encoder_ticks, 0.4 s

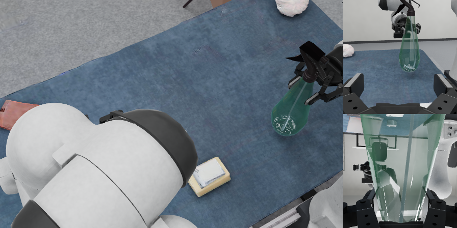R joints 15 17 -60 -143 45 66 -38, 267 -274 222, -11 99 -11, -99 -12 -4, 50. L joints 2 3 15 -149 -66 86 110, 351 114 229, -10 -98 -14, -99 10 -1, 85. Camera -75 298 1075, 45 -26 -86, -50 -87 0
2221,2236,1367,426,2561,2796,1612,50,2076,2085,2221,354,1296,3028,3304,85

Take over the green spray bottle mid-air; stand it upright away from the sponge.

2165,2355,1432,465,2553,2769,1539,10,2077,2083,2224,354,1305,3046,3296,85
